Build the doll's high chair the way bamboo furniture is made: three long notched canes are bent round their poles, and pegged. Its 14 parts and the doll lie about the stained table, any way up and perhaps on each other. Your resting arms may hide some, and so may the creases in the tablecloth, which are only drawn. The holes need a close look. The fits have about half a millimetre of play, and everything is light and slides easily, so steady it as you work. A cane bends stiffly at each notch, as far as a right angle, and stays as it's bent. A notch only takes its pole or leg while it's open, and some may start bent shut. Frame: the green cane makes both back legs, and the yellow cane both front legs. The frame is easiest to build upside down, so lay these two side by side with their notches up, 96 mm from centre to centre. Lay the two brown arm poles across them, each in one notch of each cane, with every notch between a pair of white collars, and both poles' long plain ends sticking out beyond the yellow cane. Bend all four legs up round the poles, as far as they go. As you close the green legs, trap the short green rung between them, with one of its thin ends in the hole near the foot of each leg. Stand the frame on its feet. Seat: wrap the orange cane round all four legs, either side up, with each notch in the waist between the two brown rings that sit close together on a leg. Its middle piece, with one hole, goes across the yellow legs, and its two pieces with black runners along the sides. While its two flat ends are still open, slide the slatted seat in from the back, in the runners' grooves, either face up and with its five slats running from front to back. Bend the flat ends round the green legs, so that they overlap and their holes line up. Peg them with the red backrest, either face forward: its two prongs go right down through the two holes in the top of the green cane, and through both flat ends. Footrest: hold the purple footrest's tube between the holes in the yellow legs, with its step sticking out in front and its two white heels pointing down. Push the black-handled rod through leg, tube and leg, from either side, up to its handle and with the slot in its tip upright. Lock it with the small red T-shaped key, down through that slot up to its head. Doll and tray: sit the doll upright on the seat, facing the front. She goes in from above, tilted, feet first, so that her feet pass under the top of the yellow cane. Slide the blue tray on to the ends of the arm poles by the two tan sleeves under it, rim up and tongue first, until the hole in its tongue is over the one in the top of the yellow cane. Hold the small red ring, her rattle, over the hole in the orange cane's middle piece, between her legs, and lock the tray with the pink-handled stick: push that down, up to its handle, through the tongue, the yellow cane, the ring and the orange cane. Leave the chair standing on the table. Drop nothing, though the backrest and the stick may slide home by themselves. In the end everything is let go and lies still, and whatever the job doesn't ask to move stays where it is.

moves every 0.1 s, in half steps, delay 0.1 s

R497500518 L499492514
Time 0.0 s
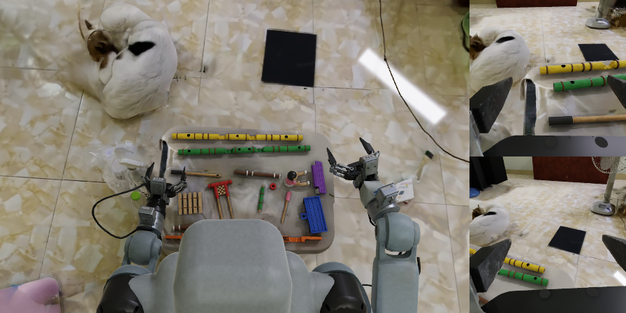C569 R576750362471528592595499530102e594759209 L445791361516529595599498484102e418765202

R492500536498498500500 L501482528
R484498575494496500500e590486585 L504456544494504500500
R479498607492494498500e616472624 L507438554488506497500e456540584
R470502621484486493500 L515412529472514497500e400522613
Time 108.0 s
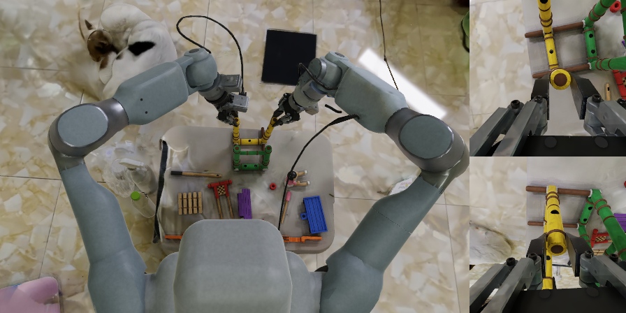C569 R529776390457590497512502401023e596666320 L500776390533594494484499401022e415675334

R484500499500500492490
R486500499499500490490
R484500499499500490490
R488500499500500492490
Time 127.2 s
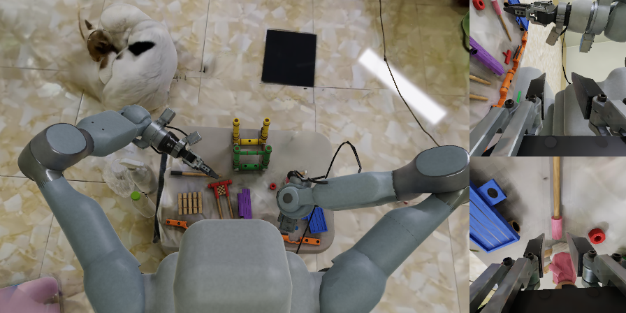C569 R546809335510595529405501530025e613686313 L485771340582520446508403477029e397688328

R504524508
R502520506500500502500
R500512504e506514496
R502510502
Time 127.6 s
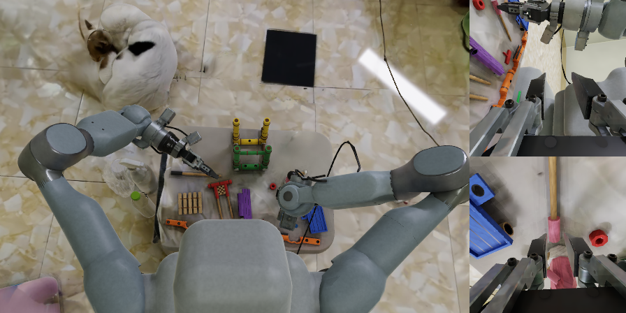C569 R546812337509595529405500530022e613688314 L485771340582520446508403477029e397688328

R502512502
R502514504
R502516502
R500514502
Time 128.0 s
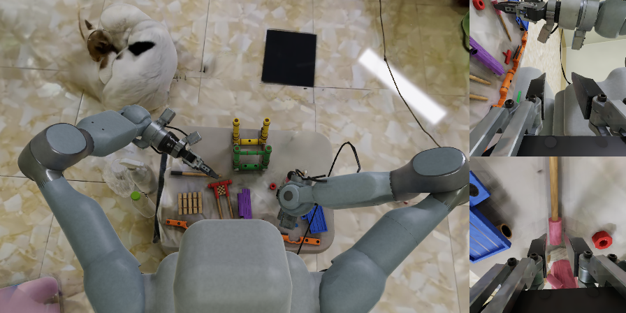C569 R546815337509595529405500530022e613690314 L485771340582520446508403477029e397688328

R500506500500498500485
R500502500500498500485e504510496
R502500500500500500491e504508496
R500500498500500500494
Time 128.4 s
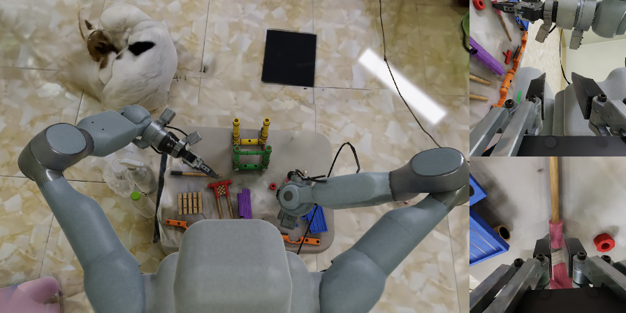C569 R546816338509595529405500530013e613691314 L485771340582520446508403477029e397688328

R500500500500500498494
R500500500500500498494
hold
hold
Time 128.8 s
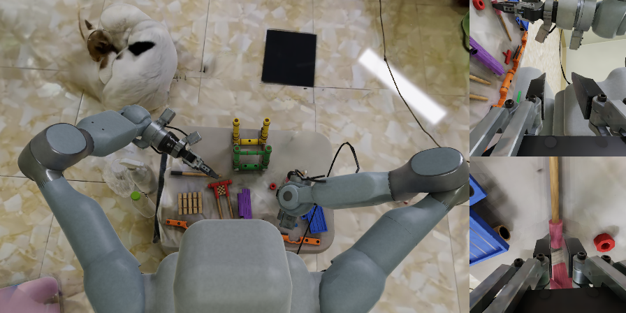C569 R546815338510595529405501530013e613691314 L485771340582520446508403477029e397688328

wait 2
R500490498
R500480498
R496460502502492502490
R496448502502482502490
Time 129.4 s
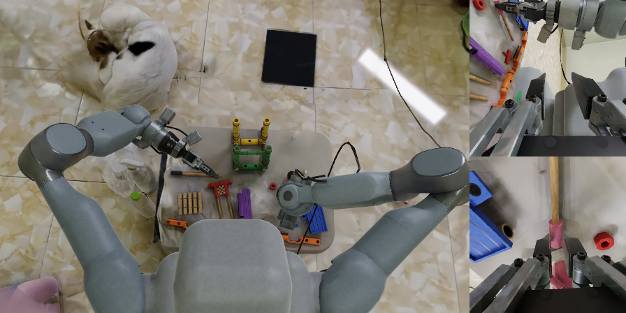C569 R546812337509595528404501528013e614689312 L485771340582520446508403477029e397688328

R478456491502458500490
R461472480502438500490
R434482459500432500490e496492504
R417484446500434500490e479500527
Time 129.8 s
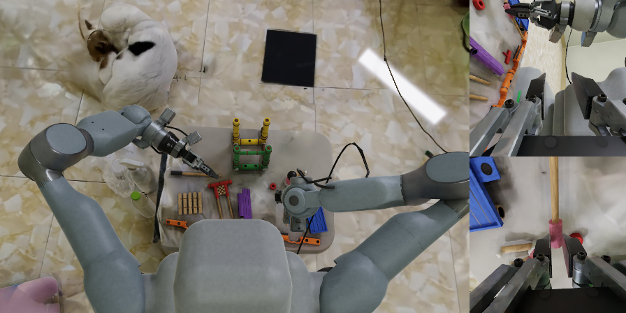C569 R539806334498595531401501489013e614684311 L485771340582520446508403477029e397688328

R393488433498434500490
R383492430500434500490
R377494432500436502490
R379498430498440500490e404526577
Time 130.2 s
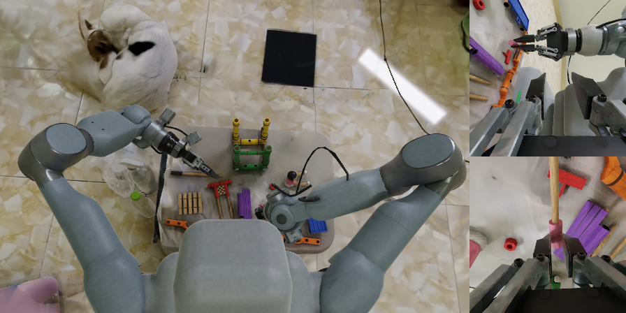C569 R516804322484595526416501445013e600685323 L485771340582520446508403477029e397688328

R377502438500442500490e394536573
R373504442500444502490
R372508449500446502490
R372512453500444500490
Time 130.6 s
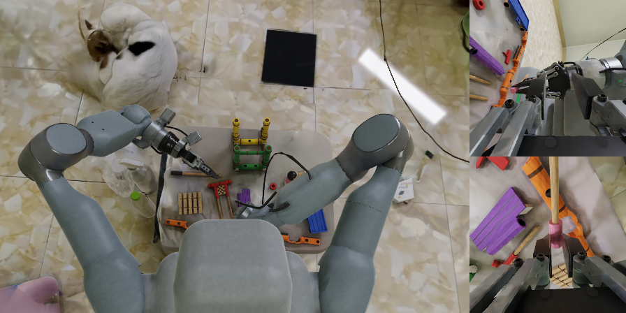C569 R491805310475595517446501416013e578691337 L485771340582520446508403477029e397688328

R372516463502442500490e396556531
R369520471502442502490e407564519
R389528478498452502490
R412532494500458500490
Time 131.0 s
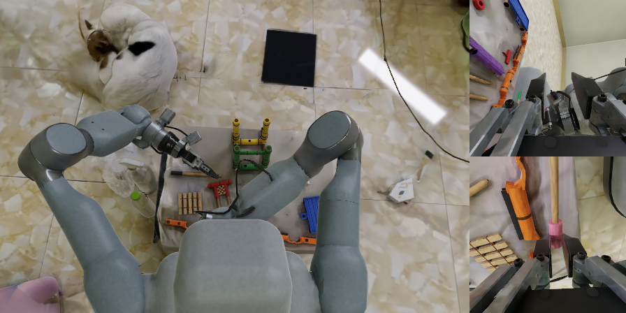C569 R465809302470595505485501401013e557698342 L485771340582520446508403477029e397688328

R456534504502478500490
R488536505
R504524498
R502508498
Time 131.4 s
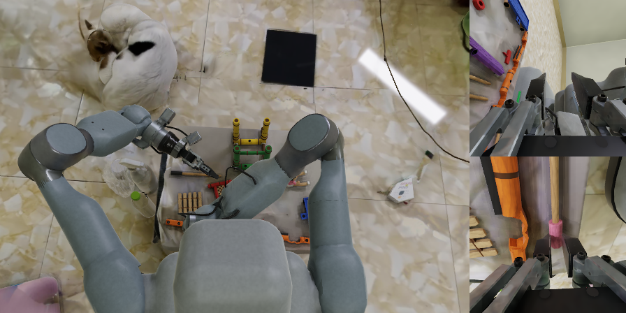C569 R459815303469595503495502400013e550702343 L485771340582520446508403477029e397688328

hold
hold
R500500500500500500514
R500500500500500500507
hold
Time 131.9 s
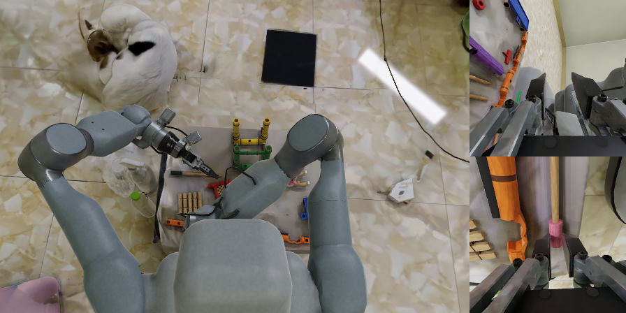C569 R459815303469595503495502400021e550702343 L485771340582520446508403477029e397688328

hold
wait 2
R502492500
R504486500
R510470503
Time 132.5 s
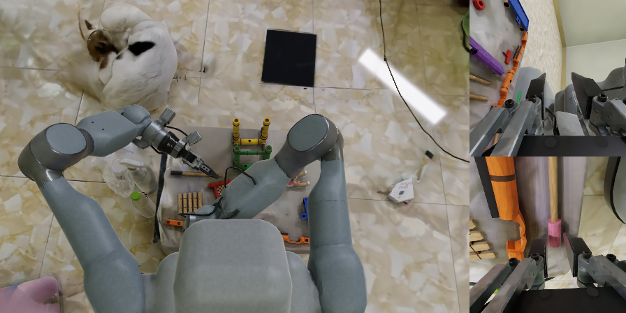C569 R460814302469595503495501400020e550701343 L485771340582520446508403477029e397688328

R516458503
R512462503
R508474500
R506486500
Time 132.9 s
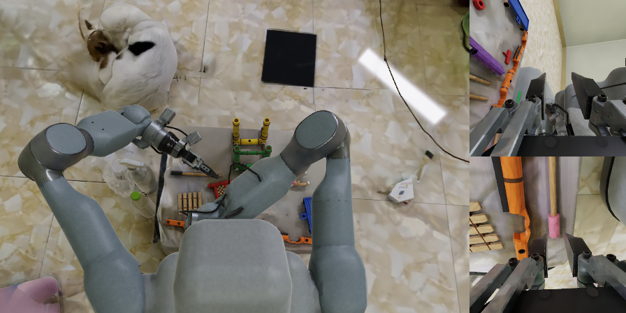C569 R462807302469595503494501400020e553697343 L485771340582520446508403477029e397688328

R504494502
hold
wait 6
R513500515502500496500
R527498529504500494500
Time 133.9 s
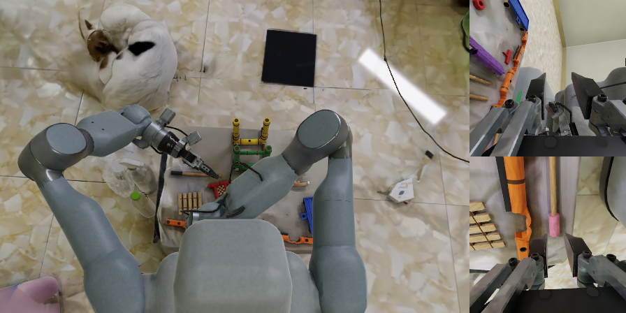C569 R463807304470595504495502400020e556694342 L485771340582520446508403477029e397688328

R555494559510502493500
R580492580514502491500
R594488589517502489500e551414481
R596484591515502487500e541402474
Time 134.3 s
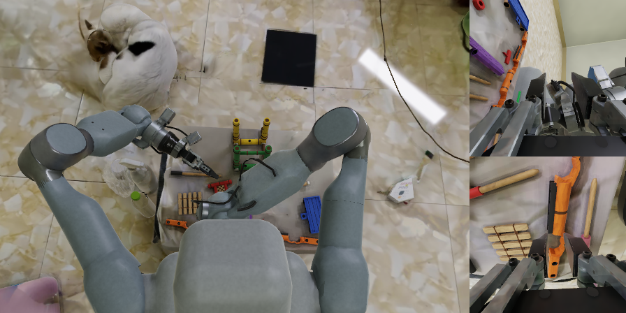C569 R477805318476596512494511401020e565686340 L485771340582520446508403477029e397688328

R599480597517500487505
R599480597517502487505
R599486593517502487506e534426464
R595486595517502487500e516422465
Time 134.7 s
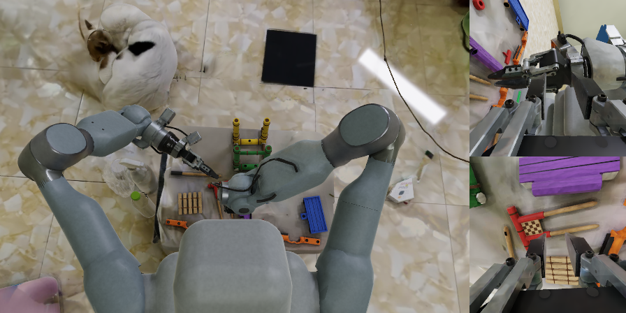C569 R496801337484596524496523403025e574671334 L485771340582520446508403477029e397688328

R599494601519504485506
R595504605521504485505
R574524586519504483500e466480502
R555538569519504485500e439496517
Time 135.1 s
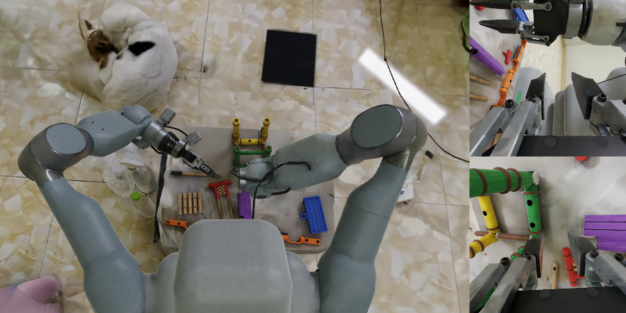C569 R514802356495593537497537407031e575664330 L485771340582520446508403477029e397688328

R528534541515500489500
R515528517506500492500
R502516502
R502508500
